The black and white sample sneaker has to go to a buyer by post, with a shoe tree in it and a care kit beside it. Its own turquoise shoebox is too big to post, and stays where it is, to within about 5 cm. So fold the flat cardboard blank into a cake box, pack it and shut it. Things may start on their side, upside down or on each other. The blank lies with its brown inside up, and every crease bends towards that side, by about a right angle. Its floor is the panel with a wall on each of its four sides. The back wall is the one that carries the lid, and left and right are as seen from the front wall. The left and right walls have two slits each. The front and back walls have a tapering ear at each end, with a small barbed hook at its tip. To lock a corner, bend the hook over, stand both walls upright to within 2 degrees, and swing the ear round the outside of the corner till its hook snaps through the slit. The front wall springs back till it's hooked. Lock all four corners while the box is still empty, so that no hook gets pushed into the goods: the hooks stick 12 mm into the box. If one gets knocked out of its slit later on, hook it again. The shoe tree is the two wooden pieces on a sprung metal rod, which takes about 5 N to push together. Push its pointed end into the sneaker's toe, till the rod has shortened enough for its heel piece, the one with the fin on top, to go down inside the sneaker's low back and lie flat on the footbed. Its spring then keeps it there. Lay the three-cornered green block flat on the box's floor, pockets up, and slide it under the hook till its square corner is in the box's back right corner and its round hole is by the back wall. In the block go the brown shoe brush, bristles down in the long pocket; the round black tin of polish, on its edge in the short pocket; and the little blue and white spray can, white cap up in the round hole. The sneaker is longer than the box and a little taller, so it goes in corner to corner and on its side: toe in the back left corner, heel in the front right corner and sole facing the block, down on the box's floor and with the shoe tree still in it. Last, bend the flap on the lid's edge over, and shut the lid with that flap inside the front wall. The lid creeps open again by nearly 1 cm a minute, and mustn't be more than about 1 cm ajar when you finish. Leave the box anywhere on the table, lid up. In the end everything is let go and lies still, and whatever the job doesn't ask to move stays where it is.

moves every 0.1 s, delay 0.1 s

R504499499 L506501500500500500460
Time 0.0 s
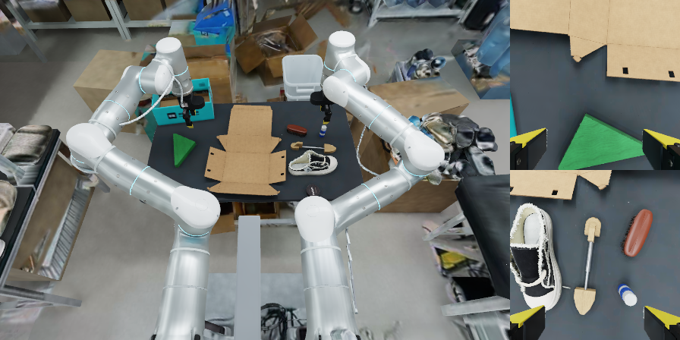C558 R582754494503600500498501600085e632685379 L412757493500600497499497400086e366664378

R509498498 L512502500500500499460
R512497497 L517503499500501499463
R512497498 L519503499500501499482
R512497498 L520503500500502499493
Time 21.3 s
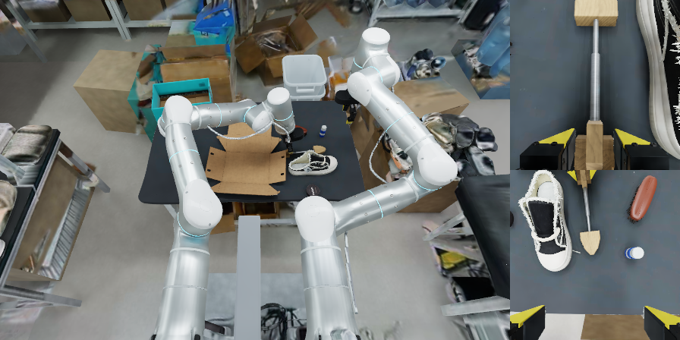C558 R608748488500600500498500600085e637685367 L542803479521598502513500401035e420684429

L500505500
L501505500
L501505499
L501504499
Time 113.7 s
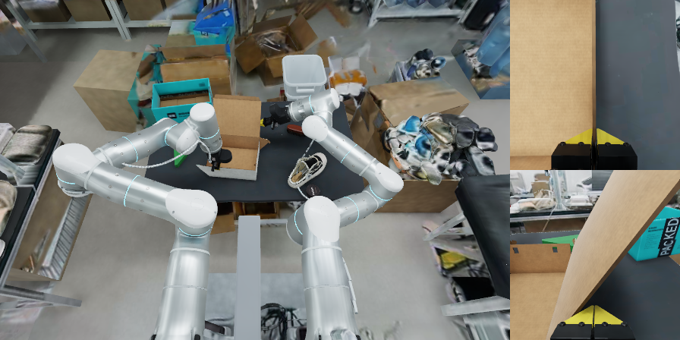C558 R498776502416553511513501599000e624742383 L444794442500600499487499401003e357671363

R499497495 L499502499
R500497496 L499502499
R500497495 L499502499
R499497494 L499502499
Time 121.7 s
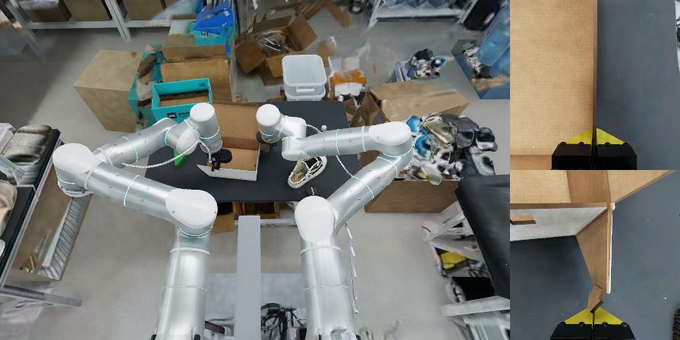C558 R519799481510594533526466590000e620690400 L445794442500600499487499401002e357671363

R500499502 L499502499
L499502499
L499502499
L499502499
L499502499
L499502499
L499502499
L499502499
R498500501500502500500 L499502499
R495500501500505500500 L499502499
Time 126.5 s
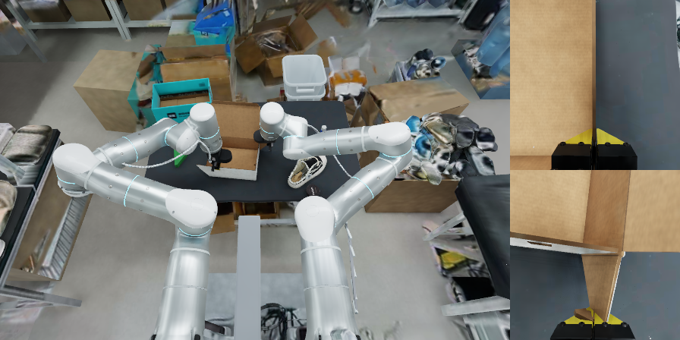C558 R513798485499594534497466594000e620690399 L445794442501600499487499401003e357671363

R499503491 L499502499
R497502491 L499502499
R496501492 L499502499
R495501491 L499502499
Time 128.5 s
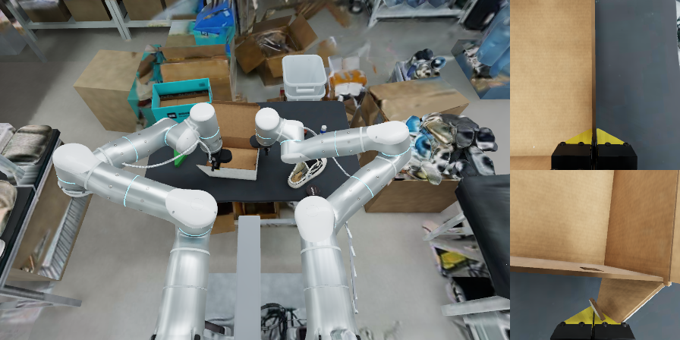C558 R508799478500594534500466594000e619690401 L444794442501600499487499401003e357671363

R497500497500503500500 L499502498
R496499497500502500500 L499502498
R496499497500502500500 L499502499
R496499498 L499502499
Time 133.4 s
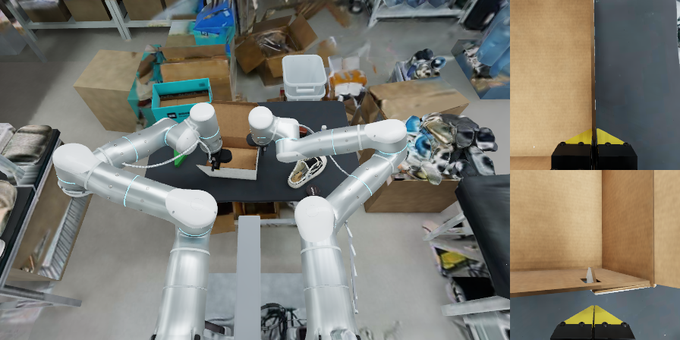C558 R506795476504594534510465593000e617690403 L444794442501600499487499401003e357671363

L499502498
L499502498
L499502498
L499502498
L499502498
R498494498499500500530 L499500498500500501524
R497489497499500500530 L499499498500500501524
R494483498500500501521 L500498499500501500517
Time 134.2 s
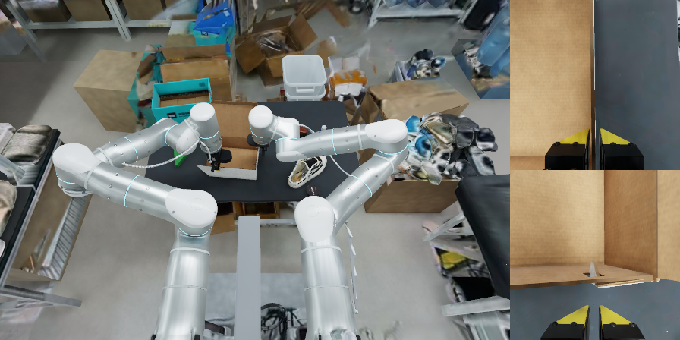C558 R506794475505594533511467594018e617690403 L444794442500600499487499401016e357671363

R494483497 L500497500
R495483497 L500496500
R495483497 L500495500
R495485498 L500495500
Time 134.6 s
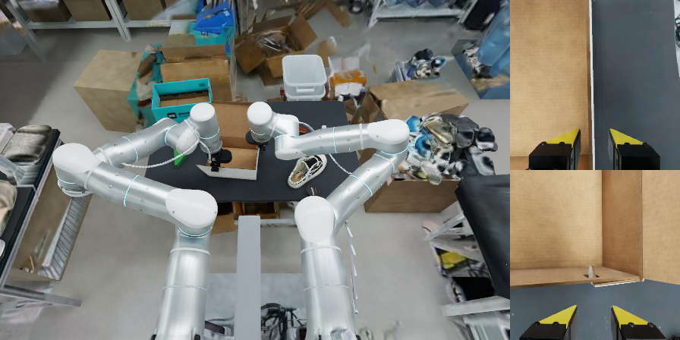C558 R505789474504594533511467594030e618689402 L444794441500600499487499401026e357671363

R493488495499500501500 L499490501
R491492491498500501500 L498486501
R488493490498499501500 L498483502
R487493489498499501500 L498483502
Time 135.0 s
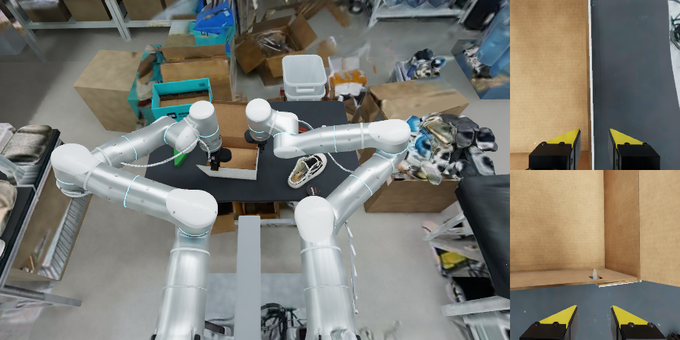C558 R503785471504595531511469594030e617688402 L444791441500600499486499401026e357669361

R488493489498499500500 L498483502
R488493489498500500500 L497483502
R488494490498500501500 L497484502
R488495490497499501500 L492489503500500500474
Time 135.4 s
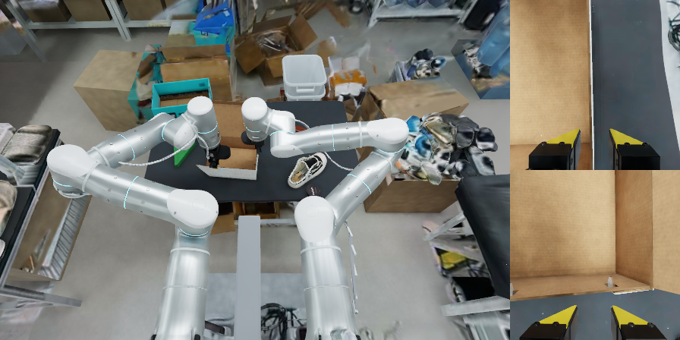C558 R500783466504596527511473596030e615688404 L443785441500600499486499401026e358667358

R489497490497499501500 L488494503500501500474
R487497491497500501500 L484496504501500500488
R489497490497500501500 L483497504501500500500
R488496491497500501500 L482498504
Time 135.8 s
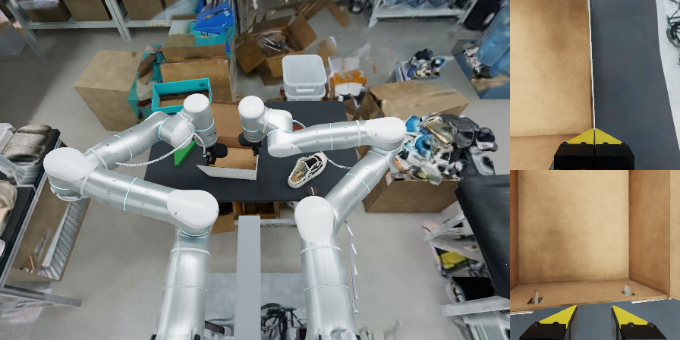C558 R496782461503597522511478597030e614689406 L440783442500600499484499401000e357666355

R488497491497500501500 L481498504500500500500
R487497491497500501500 L481498504
R492497495 L488498502
R491497496499500501500 L488498502500500500500
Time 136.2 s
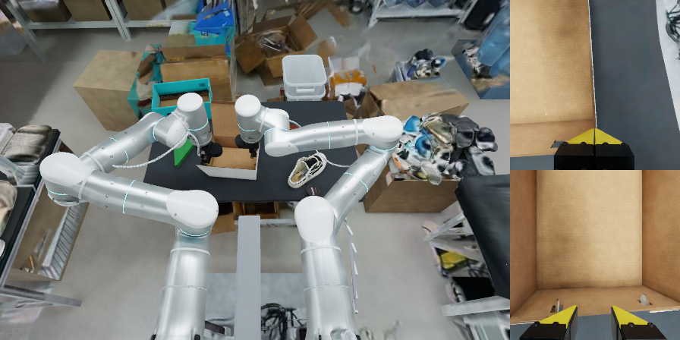C558 R493782457503598518510482598030e611690408 L434783443500600499483499401000e356667351

R491499493497500501500 L486499502
R489499490497500501500 L483499503500500500500
R488498491497500501500 L483499503500501500500
R488498490497500501500 L483499504
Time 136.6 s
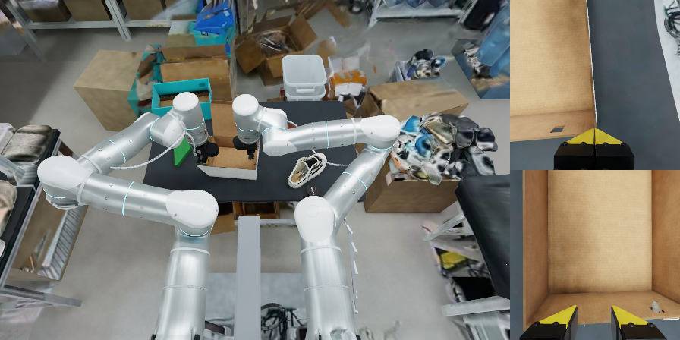C558 R490782453503599514511486598030e610690410 L429782444500600499480499402000e355667349

R488498491497500501500 L482499504500500500500
R488499491497500501500 L482499503
R491499496 L488499502
R492499495498500501500 L488500502501500500500
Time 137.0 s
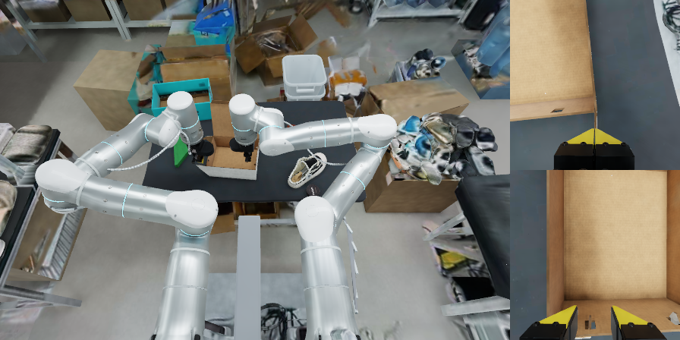C558 R486782449502600510510490599030e607691412 L424782445500600499479499402000e355668346

R491499492497501501500 L486501502
R489499491 L482501503500500500500
R488499491498500501500 L481501504500501500500
R489499489497499501500 L482501504
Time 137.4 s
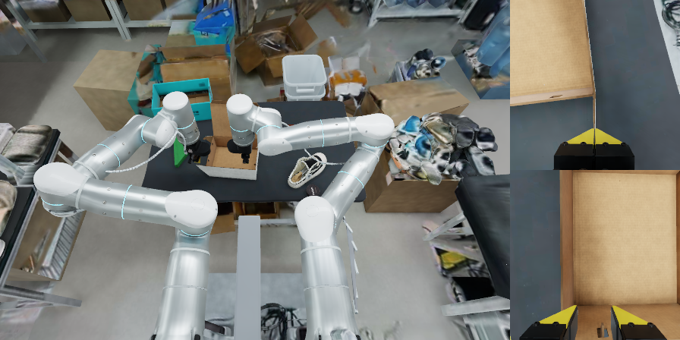C558 R483782445501600506511494599030e605692414 L419783446500600499476499403000e354669344

R488499490497500501500 L482502503500500500500
R488499491497500501500 L482502502
R492499495 L487501501
R494503498 L491505501
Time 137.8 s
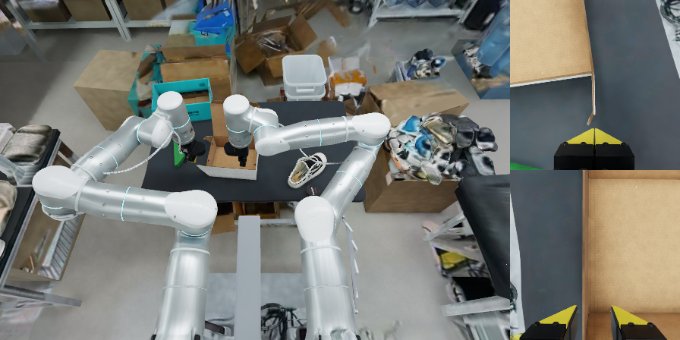C558 R480782441501600502510498599030e603693416 L414784447500600499475499403000e354670342

R495507498 L494511501
R495510496 L494514501500501500500
R497511495498500500500 L495513500
R497511495 L496512501
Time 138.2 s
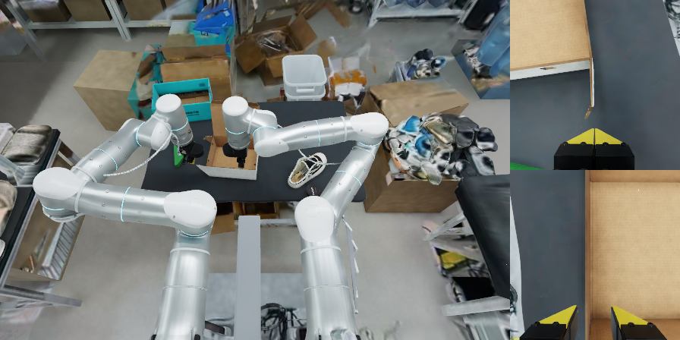C558 R478784439500600502511498599030e602694417 L411788447500600499474499403000e353672342

R497510496 L496511501
R497509497 L496510500
R498506497 L497506500
R499506498 L499505500
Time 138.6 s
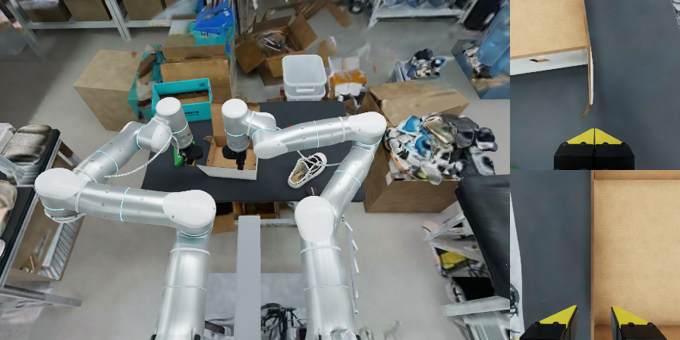C558 R477787438500600501511499599030e601694417 L410792447500600499474499403000e352674342

R499507499 L499506501
R500508499 L499507501
R500508499 L499507500
R500507499 L500506501
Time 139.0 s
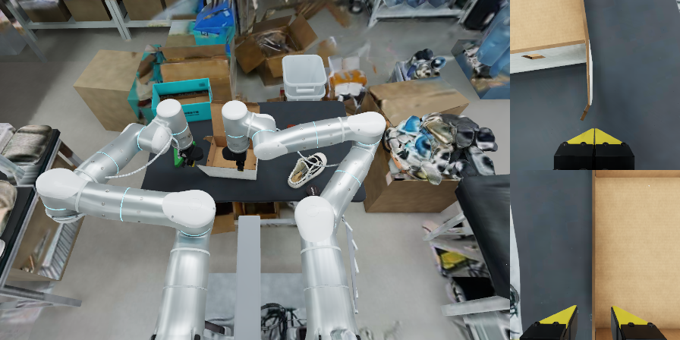C558 R477789438500600501511499599030e601694417 L410794447500600499474499403000e352676343

R500507499 L500505500
R500506499 L500504501
R500506499 L499504501
R500505499 L499504501
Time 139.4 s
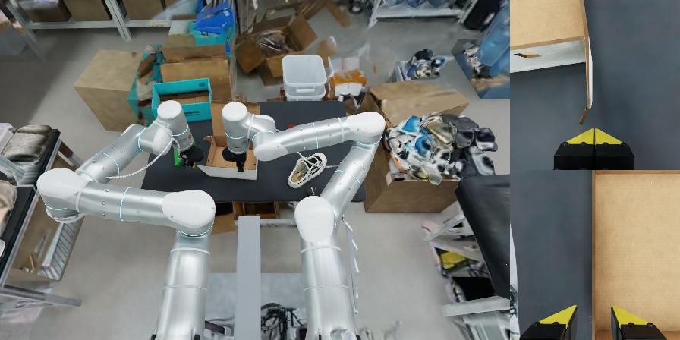C558 R477791438500600501511499599030e601694418 L410796447500600499474499403000e351677344

R500505499 L499504500
R500505500 L499503500
R500504500 L499503501
R500504499 L500503501
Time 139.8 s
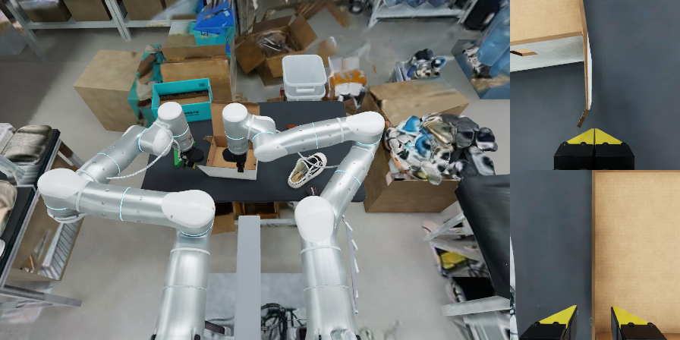C558 R477792438500600500511500599030e601694418 L410798447500600499474499403000e351678344

R499504499 L500503501
R499505499 L500503500
R499505499 L499503501
R500504499 L499503501
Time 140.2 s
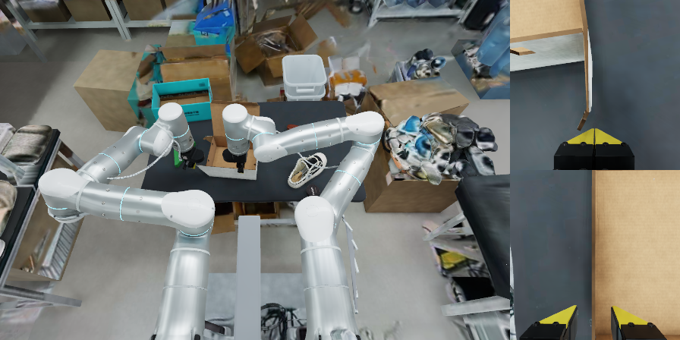C558 R477793438500600501511499599030e600694418 L410799447500600499474499403000e351678344

R500503500 L499502501
R500502500500500500470
R500502500500500500470
R500502500500500500484
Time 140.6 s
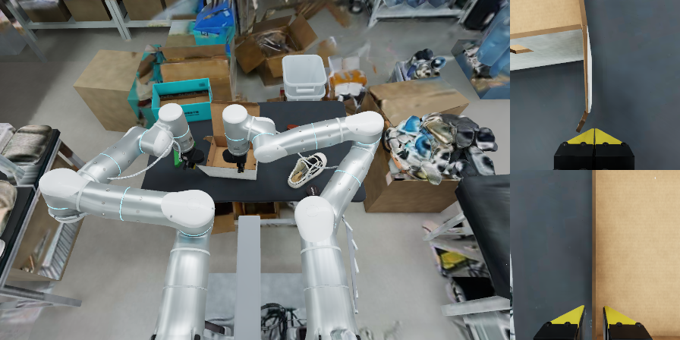C558 R477794438500600500511500599009e600695418 L410800447500600499474499403000e351679344

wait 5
R500502500
R500503500
R500503500
R501504499
R501504499
R501504499
R502504499
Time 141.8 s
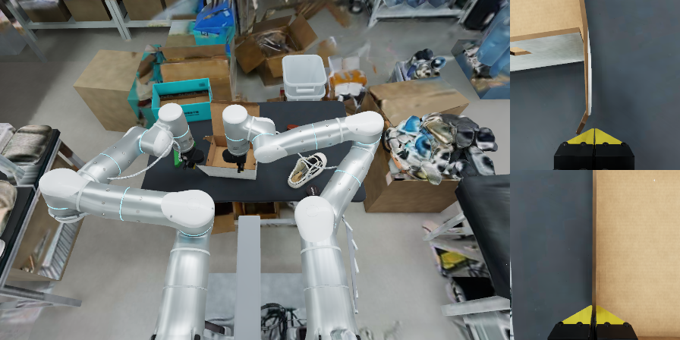C558 R476794438499600501510499599002e600695418 L410800448500600499474499403000e351679345

R502504499
R502504499
R502504499
R502504499
R502504499
R502504499
R502504499
R502504499
R502504499
R502504499
R502504499 L503498500500501500500
R502504499 L505497500500503500500
R502504499 L507497500500504500500
R502504499 L508497499500504500500
R502504499 L508497499500503500500
R502504499 L507498500500503500500
